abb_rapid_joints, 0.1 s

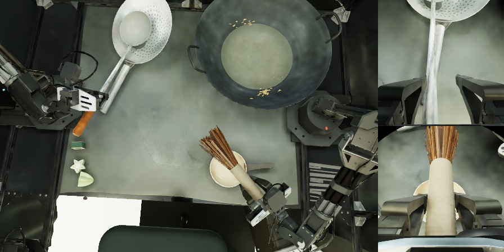R joints 72 23 14 -52 95 137, -247 -207 119, 67 60 -44, 67 -74 0, 33. L joints -48 -33 65 45 73 -145, 11 281 105, 53 -42 -74, -26 -91 32, 41. Camera -284 -27 1012, 22 1 -98, 6 -100 1
T_ROB_R: MoveAbsJ [71.5,23.2,14.2,-51.8,95.4,136.9], vmax, fine, tool0;
T_ROB_R: g_MoveTo 33.3;
T_ROB_L: MoveAbsJ [-47.9,-32.7,65.1,45.4,73.3,-145.1], vmax, fine, tool0;
T_ROB_L: g_MoveTo 41.5;

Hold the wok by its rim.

T_ROB_R: g_MoveTo 0.0;
T_ROB_L: MoveAbsJ [-45.4,-35.7,59.1,44.3,78.5,-138.3], vmax, fine, tool0;
T_ROB_L: g_MoveTo 42.4;
